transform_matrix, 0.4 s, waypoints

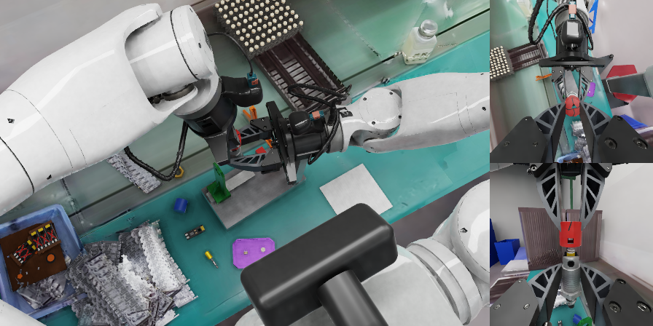R 319 -45 302, 26 96 -1, 96 -26 -1, 24. L 320 -44 372, -8 -26 -96, -97 26 1, 25. Camera 37 84 1071, 31 -17 -93, -48 -88 0
right matrix: 0.015 0.964 0.264 0.319 0.009 -0.264 0.964 -0.045 1.000 -0.012 -0.012 0.302; gripper: 0.024
left matrix: -0.246 -0.966 -0.078 0.320 -0.930 0.258 -0.261 -0.044 0.272 0.009 -0.962 0.372; gripper: 0.025

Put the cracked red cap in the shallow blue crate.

right matrix: 0.015 0.964 0.266 0.319 0.008 -0.266 0.964 -0.045 1.000 -0.012 -0.012 0.302; gripper: 0.000
left matrix: -0.315 -0.946 -0.079 0.342 -0.918 0.324 -0.229 0.087 0.242 0.000 -0.970 0.406; gripper: 0.010
